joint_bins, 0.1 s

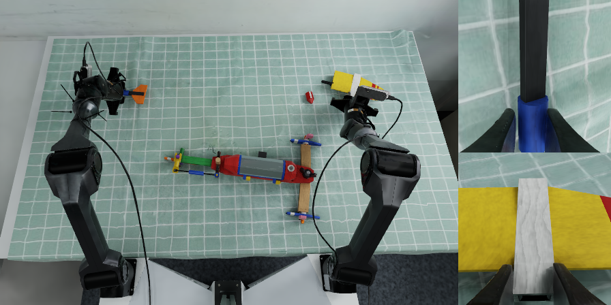R joints -10 127 -67 21 -26 -15, 540 -426 37, 81 -29 -50, -32 -95 2, 24. L joints 8 131 -104 -11 38 -70, 563 345 42, 49 -4 -87, 87 -9 49, 17. Camera 6 0 928, 36 -1 -93, -2 -100 0

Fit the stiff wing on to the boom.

136 119 134 135 128 115 28 127 121 125 130 136 140 6
